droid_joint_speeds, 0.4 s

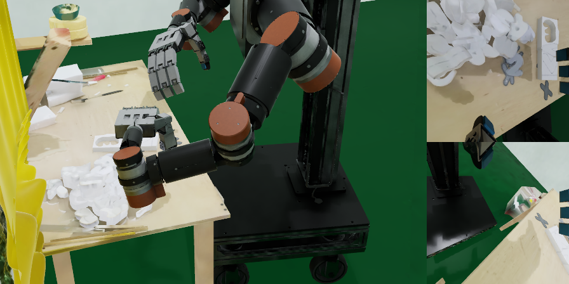R joints 133 -85 7 89 -32 -7 -79, 299 26 120, -46 21 -86, -73 -64 23, 141, tips -102 -33 150, -163 -200 128, -135 -220 124, -105 -236 123. L joints -138 -44 -38 52 -142 -94 -78, 435 401 86, -6 10 -99, 41 -90 -11, 144, tips -104 35 147, -157 205 127, -127 221 126, -94 234 127. Torso joints 440. Base. Camera 468 1850 1107, -11 -82 -56, -99 13 0

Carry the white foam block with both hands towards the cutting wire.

[0.75, -0.41, -0.44, -0.81, 0.65, 0.48, -0.76, 0.00, 0.000, 0.000, 0.000, 0.000, 0.000, 0.000, -0.002, -0.002, -0.002, 0.000, 0.000, 0.000, 0.00, 0.00, 0.00, 0.00, 0.00, 0.00, 0.00, 0.00, 0.000, 0.000, 0.000, 0.000, 0.000, 0.000, 0.000, 0.000, 0.000, 0.000, 0.000, 0.000, 0.000, 0.001, 0.000, 0.008]
